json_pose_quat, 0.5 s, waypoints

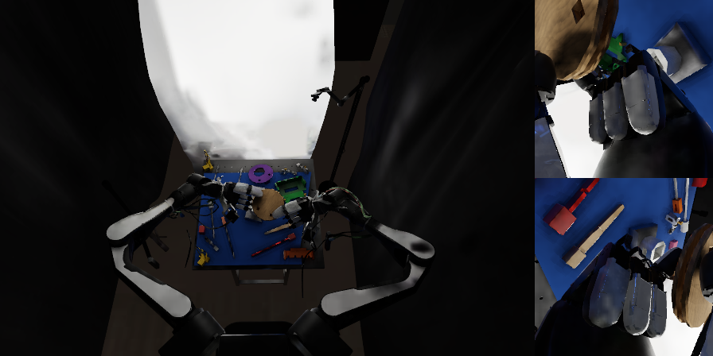R 362 -56 152, 27 96 2, -28 6 96, 15, tips 47 93 64, 49 52 70, 27 75 4, 40 74 -11, 54 71 -26. L 436 -2 172, 37 -91 18, 29 -7 -95, 16, tips 31 -96 70, 28 -55 72, 13 -73 13, 26 -76 -3, 41 -77 -15. Camera -139 -24 1206, 53 0 -85, 0 -100 0
{"right": {"position": [0.362, -0.056, 0.152], "rotation": [0.197, -0.008, 0.699, 0.687], "gripper": 0.015, "thumb": [0.047, 0.093, 0.064], "index": [0.049, 0.052, 0.070], "middle": [0.027, 0.075, 0.004], "ring": [0.040, 0.074, -0.011], "little": [0.054, 0.071, -0.026]}, "left": {"position": [0.436, -0.002, 0.172], "rotation": [0.238, -0.043, 0.640, -0.730], "gripper": 0.016, "thumb": [0.031, -0.096, 0.070], "index": [0.028, -0.055, 0.072], "middle": [0.013, -0.073, 0.013], "ring": [0.026, -0.076, -0.003], "little": [0.041, -0.077, -0.015]}}

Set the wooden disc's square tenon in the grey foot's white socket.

{"right": {"position": [0.363, -0.056, 0.152], "rotation": [0.198, -0.008, 0.699, 0.687], "gripper": 0.000, "thumb": [0.047, 0.094, 0.064]}, "left": {"position": [0.450, 0.017, 0.175], "rotation": [0.237, -0.042, 0.640, -0.730], "gripper": 0.023, "thumb": [0.031, -0.097, 0.070]}}
